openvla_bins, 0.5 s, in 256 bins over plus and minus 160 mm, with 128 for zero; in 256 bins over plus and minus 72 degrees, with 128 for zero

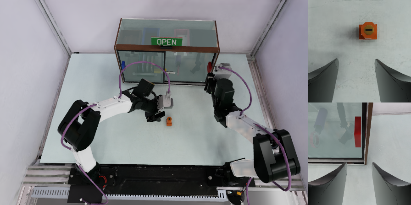R 273 -112 947, 5 -76 65, 100 4 -4, 37. L 26 61 997, 71 31 63, 4 88 -47, 55. Camera 955, -2 -51 -86

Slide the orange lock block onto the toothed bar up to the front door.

128 128 128 128 128 128 108 129 136 135 126 126 129 165
